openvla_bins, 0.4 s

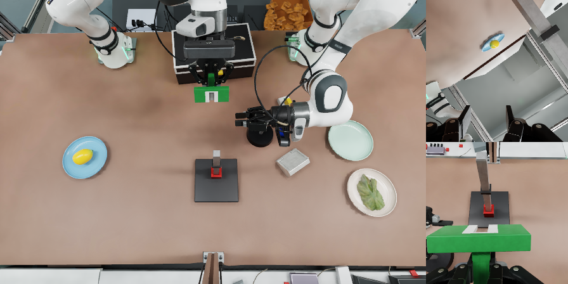R -5 -162 660, 1 75 66, -100 1 1, 21. L 89 -80 737, -99 5 16, -10 57 -81, 50. Camera 943, -1 -33 -94

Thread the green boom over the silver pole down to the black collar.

128 128 128 128 128 128 0 130 111 124 185 118 121 144
